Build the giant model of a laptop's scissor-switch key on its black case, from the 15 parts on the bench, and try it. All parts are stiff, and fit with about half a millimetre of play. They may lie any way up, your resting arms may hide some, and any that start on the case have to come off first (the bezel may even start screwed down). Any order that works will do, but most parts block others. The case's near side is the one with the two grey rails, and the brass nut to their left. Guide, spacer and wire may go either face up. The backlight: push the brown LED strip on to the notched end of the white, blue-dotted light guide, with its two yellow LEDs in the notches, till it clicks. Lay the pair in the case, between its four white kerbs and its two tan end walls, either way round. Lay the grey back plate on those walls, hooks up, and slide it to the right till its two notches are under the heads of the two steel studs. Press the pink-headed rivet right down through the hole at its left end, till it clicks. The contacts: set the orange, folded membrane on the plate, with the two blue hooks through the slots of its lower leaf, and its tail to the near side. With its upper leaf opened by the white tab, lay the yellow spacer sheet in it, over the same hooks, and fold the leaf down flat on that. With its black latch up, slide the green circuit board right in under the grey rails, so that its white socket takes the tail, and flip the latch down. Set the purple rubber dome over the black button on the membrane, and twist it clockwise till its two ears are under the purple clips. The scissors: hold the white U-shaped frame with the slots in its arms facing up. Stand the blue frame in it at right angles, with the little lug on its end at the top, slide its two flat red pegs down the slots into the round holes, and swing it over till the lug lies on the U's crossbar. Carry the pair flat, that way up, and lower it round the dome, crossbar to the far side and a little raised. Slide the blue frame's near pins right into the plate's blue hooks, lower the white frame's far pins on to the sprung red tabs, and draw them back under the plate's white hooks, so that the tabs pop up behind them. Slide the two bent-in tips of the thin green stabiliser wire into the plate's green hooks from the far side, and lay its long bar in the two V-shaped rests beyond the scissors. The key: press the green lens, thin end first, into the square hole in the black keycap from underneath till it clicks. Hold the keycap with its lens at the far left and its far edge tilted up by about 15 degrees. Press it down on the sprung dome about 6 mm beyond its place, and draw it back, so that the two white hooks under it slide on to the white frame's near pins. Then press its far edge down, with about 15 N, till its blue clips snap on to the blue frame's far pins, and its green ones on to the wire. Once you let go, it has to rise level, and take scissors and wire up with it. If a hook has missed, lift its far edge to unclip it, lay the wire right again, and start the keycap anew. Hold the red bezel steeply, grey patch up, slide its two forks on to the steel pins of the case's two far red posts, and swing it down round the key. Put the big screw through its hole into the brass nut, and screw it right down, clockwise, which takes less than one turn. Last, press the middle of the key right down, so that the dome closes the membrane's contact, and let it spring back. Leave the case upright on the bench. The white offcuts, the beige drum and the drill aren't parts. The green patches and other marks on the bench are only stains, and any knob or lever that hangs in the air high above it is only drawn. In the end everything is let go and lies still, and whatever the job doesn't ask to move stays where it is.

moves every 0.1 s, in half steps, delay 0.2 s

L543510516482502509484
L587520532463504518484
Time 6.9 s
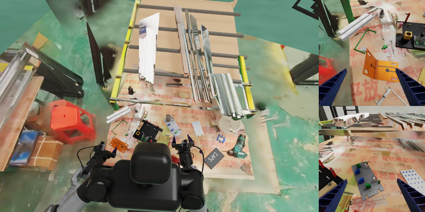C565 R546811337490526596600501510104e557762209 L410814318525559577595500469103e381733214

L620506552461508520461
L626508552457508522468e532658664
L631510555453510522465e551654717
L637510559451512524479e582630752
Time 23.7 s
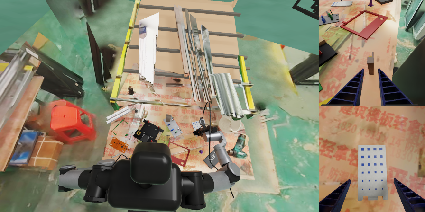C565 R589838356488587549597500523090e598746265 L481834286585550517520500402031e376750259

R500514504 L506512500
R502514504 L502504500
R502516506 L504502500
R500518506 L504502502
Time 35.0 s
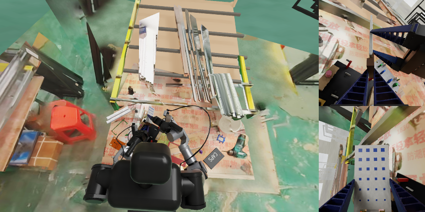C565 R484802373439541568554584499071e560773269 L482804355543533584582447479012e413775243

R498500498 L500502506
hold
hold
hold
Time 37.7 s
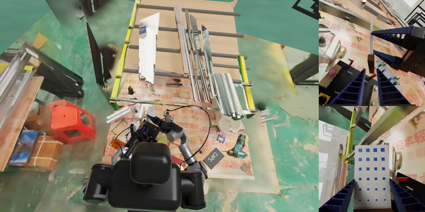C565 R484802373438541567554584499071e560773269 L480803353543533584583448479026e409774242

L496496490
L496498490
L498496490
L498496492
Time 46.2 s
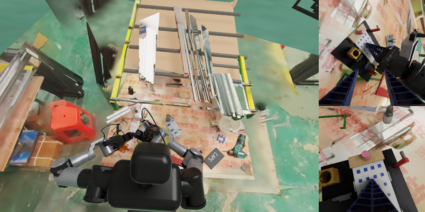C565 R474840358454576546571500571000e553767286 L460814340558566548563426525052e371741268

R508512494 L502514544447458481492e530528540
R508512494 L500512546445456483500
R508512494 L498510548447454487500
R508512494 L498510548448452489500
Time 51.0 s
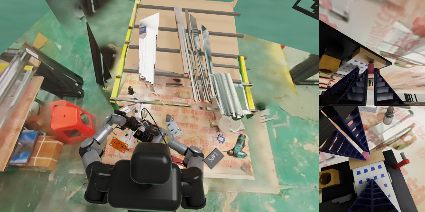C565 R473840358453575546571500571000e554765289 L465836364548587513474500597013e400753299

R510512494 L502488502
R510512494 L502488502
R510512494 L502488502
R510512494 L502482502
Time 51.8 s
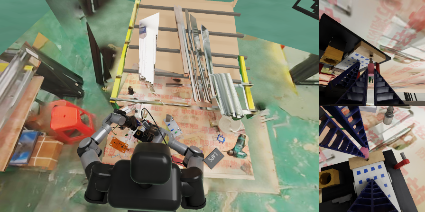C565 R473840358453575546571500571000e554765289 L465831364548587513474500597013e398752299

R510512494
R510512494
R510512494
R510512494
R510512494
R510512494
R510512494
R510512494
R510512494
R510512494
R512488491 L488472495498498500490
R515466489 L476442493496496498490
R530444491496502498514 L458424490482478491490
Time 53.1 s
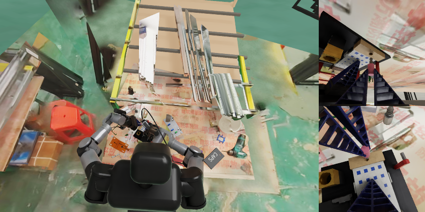C565 R474840358454576546571500571000e555764289 L464830364548587513474500597013e397751299

R551434490492504496509 L447422483467458484490
R584440496487510489518 L441424485461450484490
R604448499483512487512 L443426485459450486490
R618462502481514485518 L443426485457452486490
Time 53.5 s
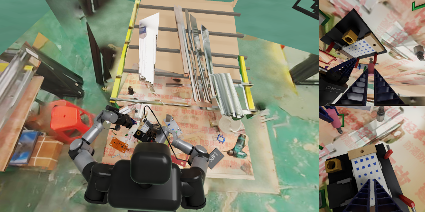C565 R484830355459581542573501568012e563761290 L455814362553585509454520587013e388744296

R620472500481514485511 L441426487457454486490
R622486500481514485514 L439428487456454490490
R624496500481516483509 L439430487454452492490
R624512500481516481505e526482495 L439428487452454492490
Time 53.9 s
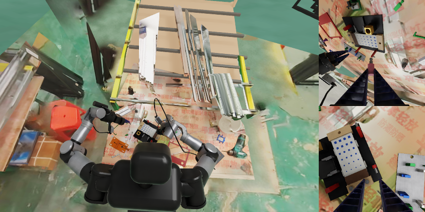C565 R511824353474591531580503559035e575753292 L442796358560580500430553548013e380735293

R622522500481516483500e518490493 L438426489452454492490
R572518498488512491500 L438426491452454494490e488466499
R524506501 L440428489452456494490e492466502
L466456496474476497490
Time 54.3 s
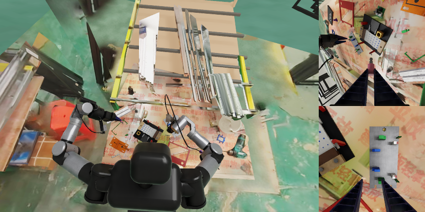C565 R532826353486597522586501551039e580749291 L431783355565576494425565505013e376728292

L488488501494494500490
hold
hold
hold
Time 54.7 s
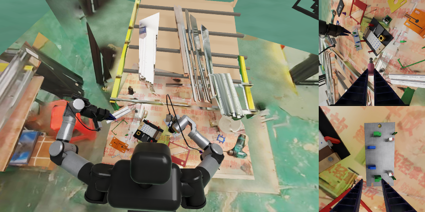C565 R533827353487597521586501550039e580749291 L425775354568573492427566484013e375724292

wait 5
R498526504
R496554508
R496564504
R498556504
R500532502
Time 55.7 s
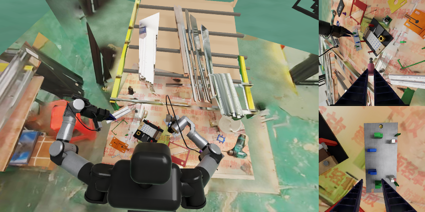C565 R532833355486597522586501551039e578751291 L425775354568573492427566483013e375724292

R502524500
R500526504
R500520500
R500510500
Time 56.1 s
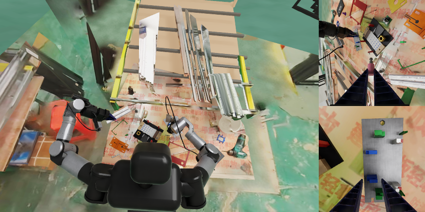C565 R532841356486597522586501550039e574754291 L425775354568573492427566483013e375724292

R500504500500498500470
R500500500500498500470
R502500500500500500482
R502500498500500500488
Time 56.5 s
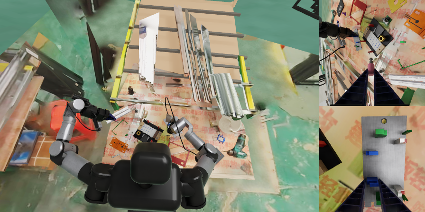C565 R532843356486597522586501551025e573754291 L425775354568573492427566483013e375724292

R502500498500500500488
R500500500500500500488
R500486500
R500472500
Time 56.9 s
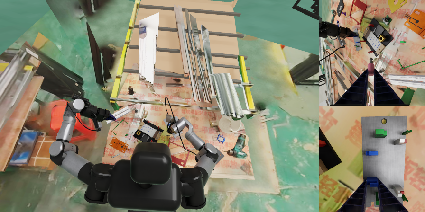C565 R532843355486597522586501551022e574754291 L425775354568573492427566483013e375724292

R500462502
R498460504
R498476504
R498490504
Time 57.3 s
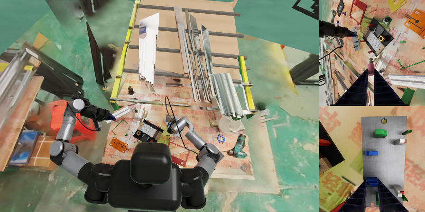C565 R532837355487597521586501551022e576753292 L425775354568573492427566483013e375724292

R500496502
hold
R500496502
R500496502
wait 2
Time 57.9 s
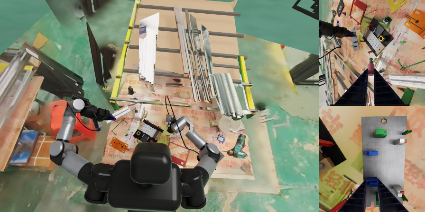C565 R532836355486597522586501551022e576752292 L425775354568573492427566483013e375724292

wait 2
R468462494500490498490
R437422487500482498490
R404414489502474502490
R399428485500470502490
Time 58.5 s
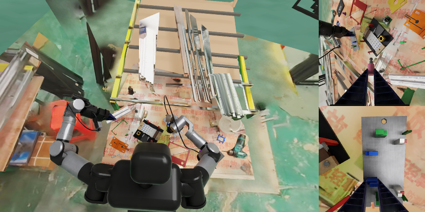C565 R528831354487597521584500554022e575751294 L425775354568573492427566483013e375724292

R389450481500466500490
R385464480502466500490
R383496476500466500490
R385518478500466500490
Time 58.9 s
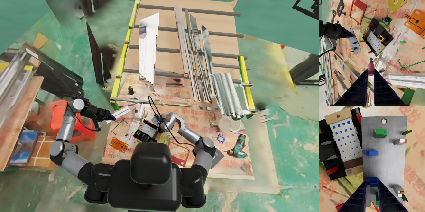C565 R507817351482597517570500571022e567748301 L425775354568573492427566483013e375724292

R405550481500472500490
R424570488502478500490
R466578490500490498490
R492572494
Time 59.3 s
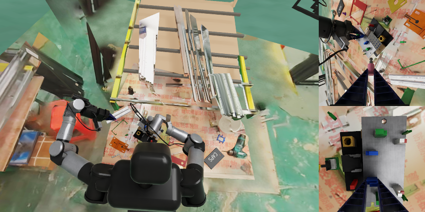C565 R484822347477596514552500585022e552750305 L425775354568573492427566483013e375724292

R506542498
R500514498
hold
hold
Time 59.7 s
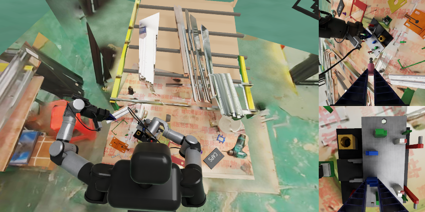C565 R482833346478597513550500586022e547753303 L425775354568573492427566483013e375724292

hold
R498512500
R500522500
R502520496
R504512496
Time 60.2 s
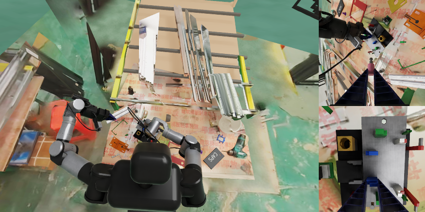C565 R481835346477597513550500587022e547753303 L425775354568573492427566483013e375724292

R504508496
R508506494
R512502493e516494505
R512502493e518492505
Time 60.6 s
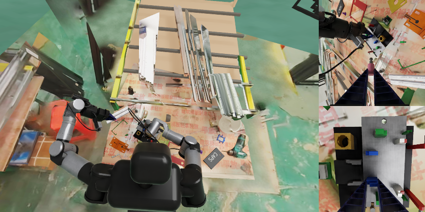C565 R482837346477597513550500587022e547754302 L425775354568573492427566483013e375724292

R512500493
R510500493
R510502494
R506502496
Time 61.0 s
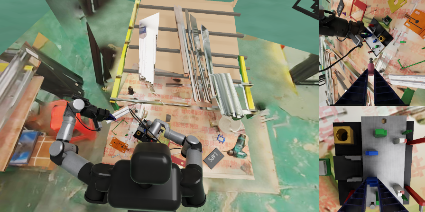C565 R484837344477597513550500587022e550753303 L425775354568573492427566483013e375724292

R504502498
R504502498
R504502498
R504502498
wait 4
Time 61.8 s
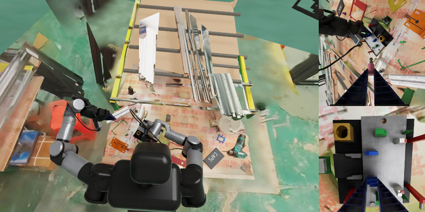C565 R485837344477597513550500587022e551754302 L425775354568573492427566483013e375724292

hold
R500500500500500500514
R500500500500500500513
R500500500500500500509
hold
